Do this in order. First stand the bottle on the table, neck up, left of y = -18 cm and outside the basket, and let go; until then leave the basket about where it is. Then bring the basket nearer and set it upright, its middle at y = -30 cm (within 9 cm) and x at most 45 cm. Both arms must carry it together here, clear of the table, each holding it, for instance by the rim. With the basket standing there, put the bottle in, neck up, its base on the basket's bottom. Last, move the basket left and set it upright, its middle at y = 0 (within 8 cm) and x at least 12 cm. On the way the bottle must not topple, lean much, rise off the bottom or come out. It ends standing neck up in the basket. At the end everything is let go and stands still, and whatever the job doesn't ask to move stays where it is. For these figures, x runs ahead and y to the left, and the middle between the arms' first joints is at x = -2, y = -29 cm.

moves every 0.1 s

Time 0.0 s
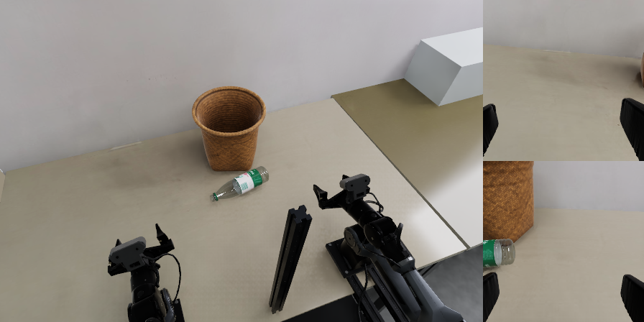C549 R568696402466528590594500535100 L429689354469520593593486534100

R498499501498498495500 L499496503498500498465
R496498501495496491500 L499492506496500497465
R493496504492493485500 L496486512493500494479
R491494507490491480500 L495480517491500493500
R488495512489488475500 L492477525490500491500
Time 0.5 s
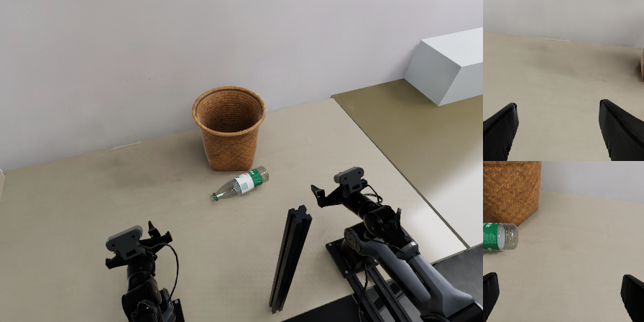C549 R566696403465543584590490542100 L428686357471533590592484535065

R487497515488486474500 L490475530490500491500
R484499518488483473500 L489476538490500490500
R483501520488480473500 L489477543490501489500
R478504520487478475500 L491479550490501488500
R475506520488477477500 L493481554489503488500
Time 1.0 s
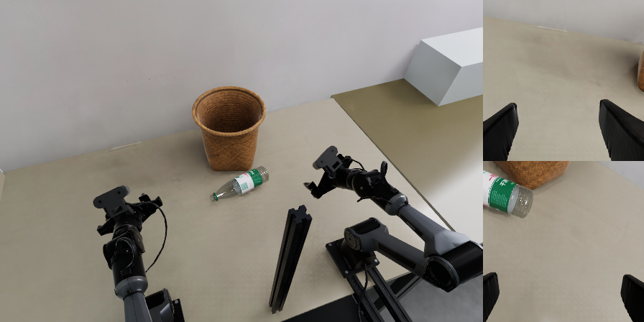C549 R558696411467569565569470566100 L424676374478550584590477538065

R470509518489476478500 L502484563490504487500
R465510515490474479500 L509486568490505489500
R460512512491473479500 L520488571492505489500
R457514510492472478500 L525490570492504492500
R453516508494473478500 L531494569493503494500
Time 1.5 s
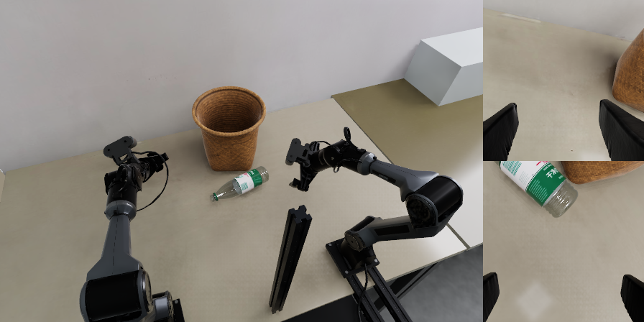C549 R542701416470586542531467589100 L430671403492563577589470534065

R451518507495473477500 L533494568495502495500
R448519507496473477500 L535497567496500496500
R446520507497473477500 L537499566496499497500
R444522506499473476500 L539501565497498497500
R443523506500474476500 L541502563498497498500
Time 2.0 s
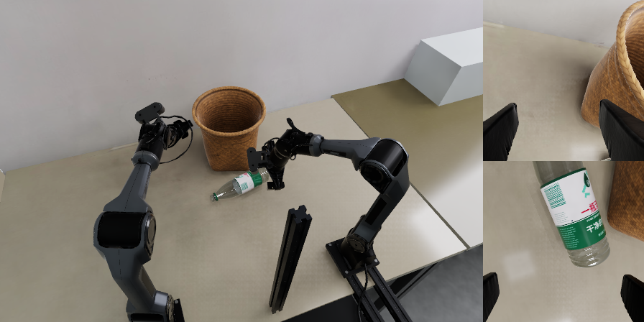C549 R518709419485595528485470594100 L446670431495567574588468535065

R446522506502476477500 L539505557500496499500
R449520507503477478500 L538507552501496500500
R459516507503481482500 L530508542501496501500
R468513507503485486500 L524507533501496501500
R484508505502491491500 L514505518
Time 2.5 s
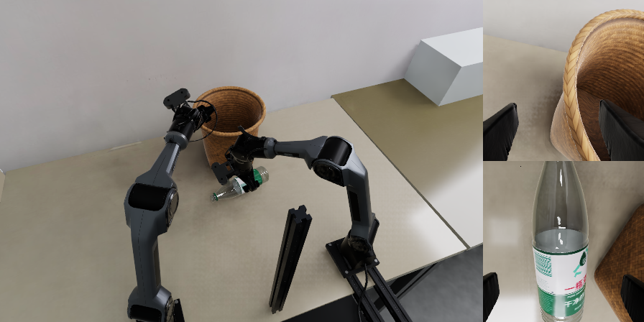C549 R498716422499596529454474585100 L460673450492567574587468539065

R495504503501496494500 L506502508
R501502502501498496500 L501500503
R502501501501499497500
R501501501
R501502501
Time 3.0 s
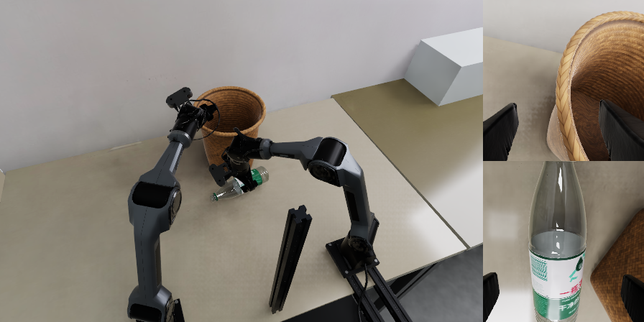C549 R498717422501595530451475583100 L460673451491566574586468539065

hold
hold
hold
hold
hold
R502510503
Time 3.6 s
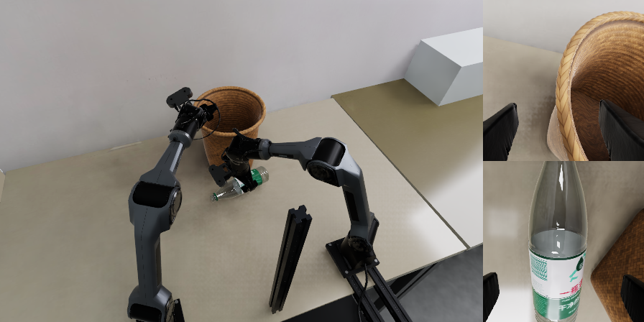C549 R498717423502595530450475583100 L460673451490566574586468540065

R504520507
R506530510
R507536514
R507534514500502502500
R506529513
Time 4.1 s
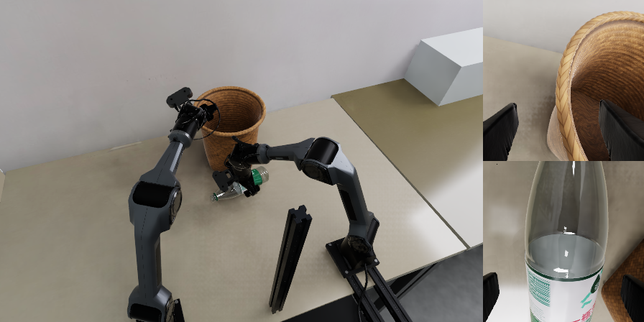C549 R501729426504596529449477583100 L460673451490567574586468540065

R504521510
R502515508
R501509505501501502460
R501506504501501502460
R501503503500502501472
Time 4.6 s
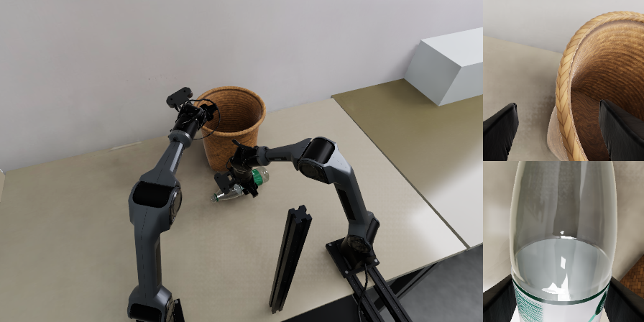C549 R501733427503595530449476583066 L460673451490567574586468540065

R501503502500502501492
R502503502500502501493
R502503502500502501493
R501502502500501501493
R501495501
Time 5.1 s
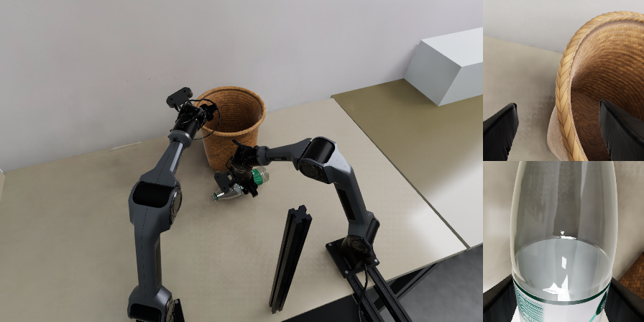C549 R501733428503595530450475583065 L460673451490567574586468540065

R502487500
R502478500
R501469500
R500472499
R499480499
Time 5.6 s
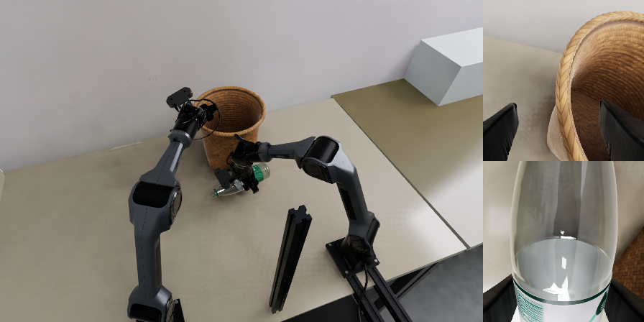C549 R502728428503595530451475583065 L460673451490567574586468540065

R499488498
R499490499
R498490499
R498490499
R499492499
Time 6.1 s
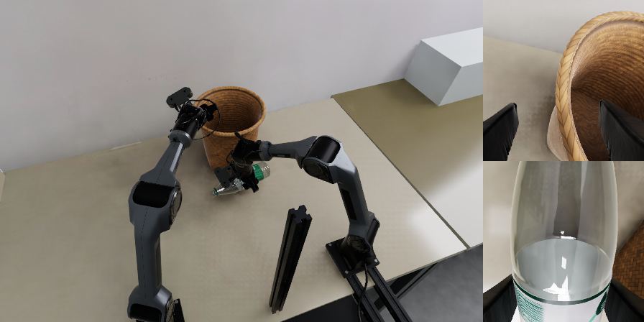C549 R502726428503595530451475584065 L460673451490567574586468540065

R499495499
R499497499
hold
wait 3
R491498497501501504504
R482496495501503507500
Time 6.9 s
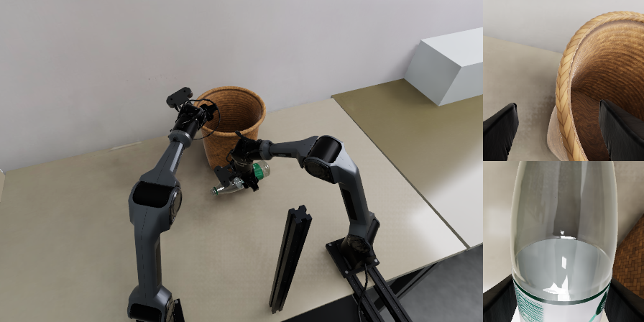C549 R501725428502595530451475584065 L460673451490567574586468540065

R471493492501505512500
R461491490502506516500
R451489488503506520500
R445486486503507523500
R437483485502508527500
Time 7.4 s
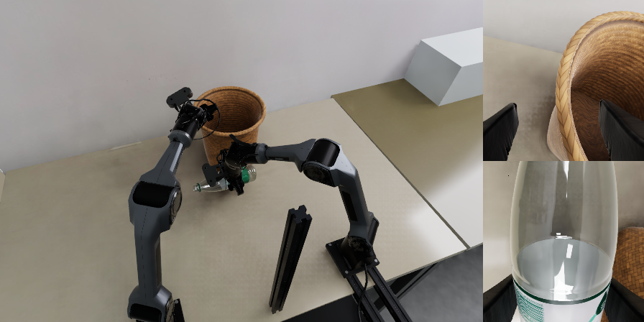C549 R485720424484593534465463586065 L460673451490567574586468540065

R431481485501509529500
R425480485500508532500
R422481486499508533500
R422481487498507534500
R423480489496506535500
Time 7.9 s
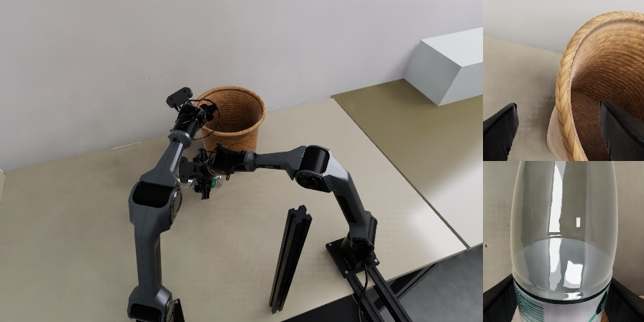C549 R456711418451579538494454589065 L460673451490567574586468540065

R426479491494504535500
R428480491493503535500
R431485490492501534500
R433491487490499533500
R442497490490498530500
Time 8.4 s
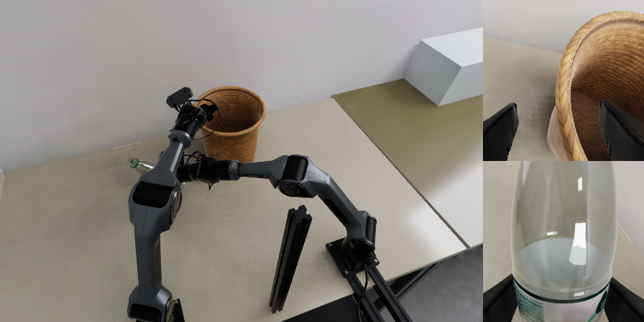C549 R427705416422553534517465592065 L460673451490567574586468540065

R452500494490498528500
R465500505489500526500
R475498515488501525500
R486497526488502523500
R494496535489503522500
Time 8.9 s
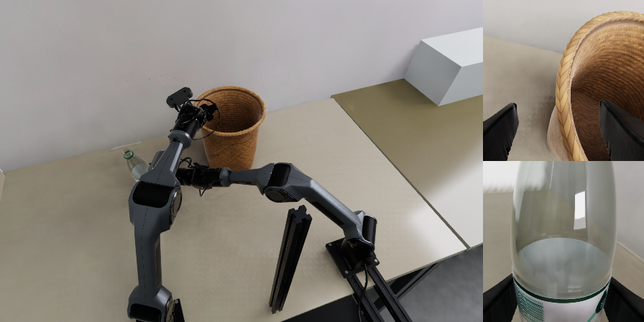C549 R415705420409530530528487595065 L460673451490567574586468540065

R500503535491503518500
R502510531493503515500
R501518518496501510500
R499522508498500507500
R498519501499499504500
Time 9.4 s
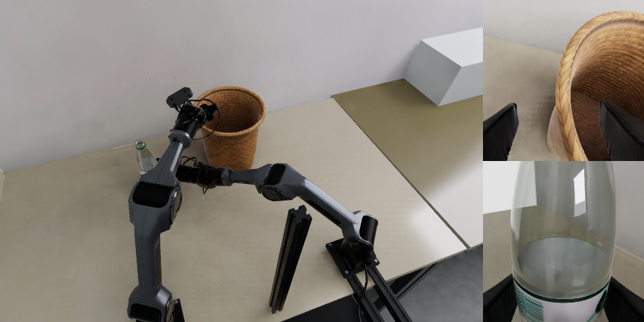C549 R416711429407520532533499595065 L460673451490567574586468540065

R498514499500499503500
R499506499501499503500
R499501499501499503500
R499501499501499503515
R499502499500499502515
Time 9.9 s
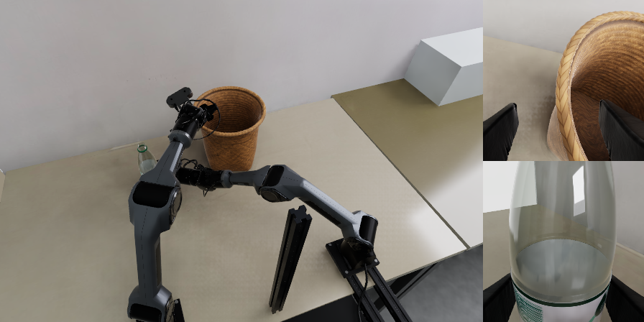C549 R416713429407519532532499595074 L460673451490567574586468540065

R499503499500499502509
R499503500
R499502499
hold
hold
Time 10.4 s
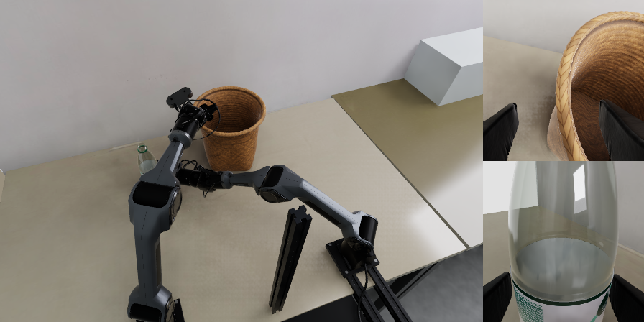C549 R416714429407517531532499595079 L460673451490567574586468540065

hold
hold
hold
R506500499500500500521
R512500497500500500521
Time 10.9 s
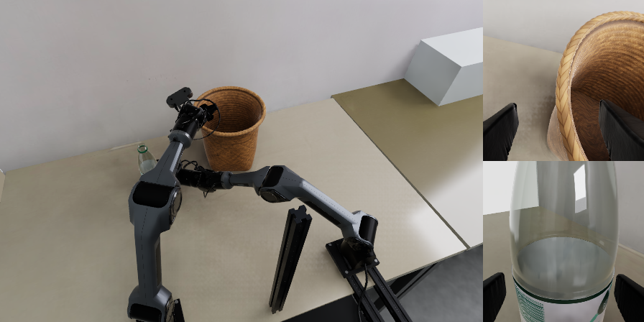C549 R416715429407517531531500595093 L460673451490567574586468540065

R523500493500500499510
R532495491
R541487490499502500500
R547482488498504499500
R556473487492507495500
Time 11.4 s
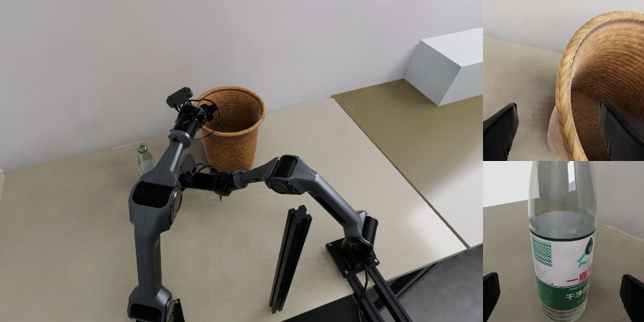C549 R432714424408522532533503594099 L460673451490567574586468540065

R563466487488510491500
R567461487485511489483
R569461487483512488483
R571464489482512488474
R571466491482512487482
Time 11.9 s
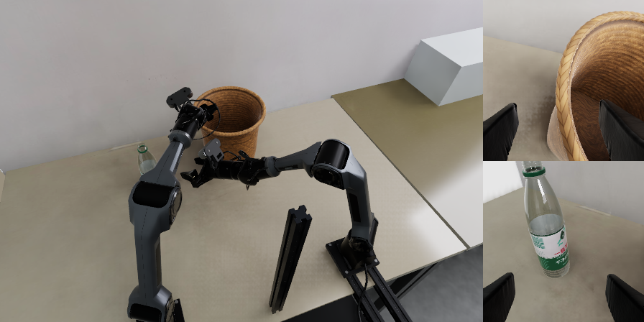C549 R458695418417539539548515586070 L460673451490567574586468540065

R572466495484513488491
R573466497485514488500
R573467505488515488500
R572468511488516488500
R567471525489517489500
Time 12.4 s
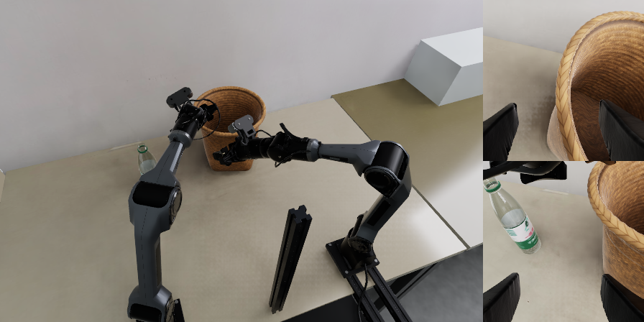C549 R486678421432556547567522571065 L460673451490567574586468540065

R561472534491518490500
R553476546493517491500
R548480554494516491500
R543487562494515491500
R538496565493513492500
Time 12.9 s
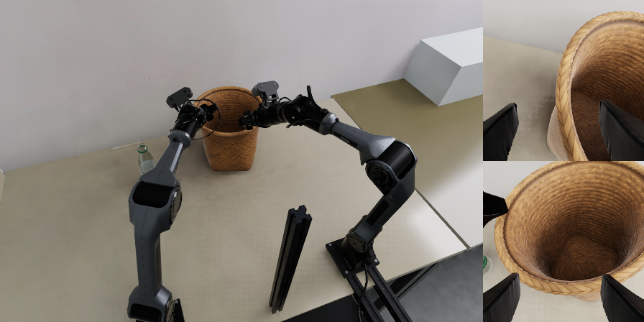C549 R507666444451565558584520550065 L460673451490567574586468540065

R534507567492511493500
R531513567492510494500
R526518564492509495500
R522521559492507496500
R516521546493505498500
